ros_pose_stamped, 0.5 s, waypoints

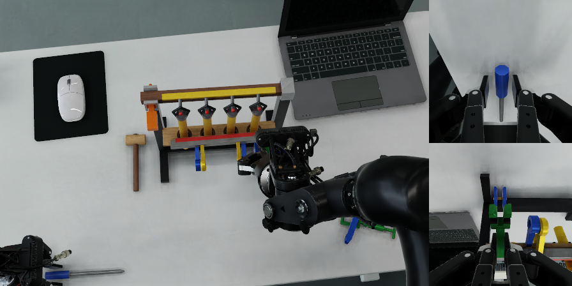R 440 -81 150, 58 0 -82, 1 100 0, 11. L 260 363 16, -1 -34 -94, 100 -3 0, 33. Camera 93 54 1212, 33 -3 -94, -9 -100 0
right_pose: {position: {x: 0.4395, y: -0.0808, z: 0.1499}, orientation: {x: 0.004, y: 0.953, z: 0.000, w: 0.303}}
right_gripper: {position: 0.0111}
left_pose: {position: {x: 0.2601, y: 0.3633, z: 0.0161}, orientation: {x: 0.706, y: 0.687, z: -0.123, w: 0.121}}
left_gripper: {position: 0.0331}

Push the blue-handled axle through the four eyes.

right_pose: {position: {x: 0.4407, y: -0.0809, z: 0.1463}, orientation: {x: 0.006, y: 0.953, z: 0.000, w: 0.303}}
right_gripper: {position: 0.0000}
left_pose: {position: {x: 0.2615, y: 0.3624, z: 0.0171}, orientation: {x: 0.708, y: 0.685, z: -0.122, w: 0.122}}
left_gripper: {position: 0.0339}
